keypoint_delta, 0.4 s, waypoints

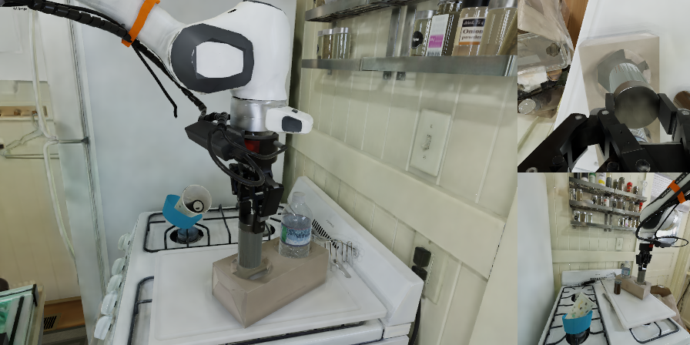R 0 269 518, -1 100 0, -53 0 85, 43. Camera 510, 2 32 95, 100 -5 0

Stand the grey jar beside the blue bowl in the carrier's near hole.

R501557500483499533524499466
